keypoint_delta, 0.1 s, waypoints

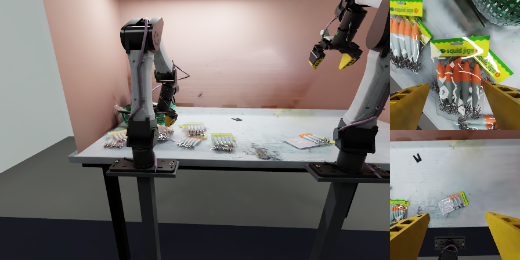R 520 12 776, 4 89 46, 100 -2 -5, 94. L -167 271 819, -31 95 4, 67 18 72, 93. Camera 329, 0 33 94, 100 0 0

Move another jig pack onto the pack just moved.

R500500500 L494507495518495516506509512
